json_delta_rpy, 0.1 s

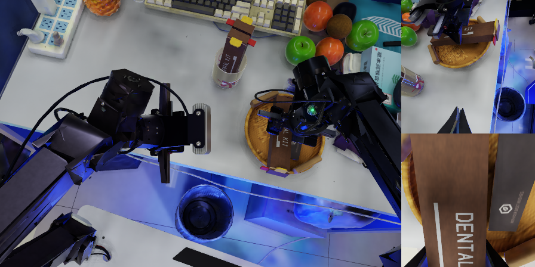R 369 -37 86, 2 13 -99, 9 -99 -12, 44. L 263 141 195, 41 -67 -62, -91 -33 -24, 0. Camera 80 120 755, 32 2 -95, 32 -94 8

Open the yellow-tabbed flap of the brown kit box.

{"right": {"position": {"x": 3.1, "y": -5.3, "z": 7.4}, "rotation": {"roll": -0.9, "pitch": -0.2, "yaw": 0.8}, "grip": 0.32}, "left": {"position": {"x": 7.1, "y": -17.5, "z": -2.7}, "rotation": {"roll": 2.3, "pitch": -7.5, "yaw": -6.9}}}
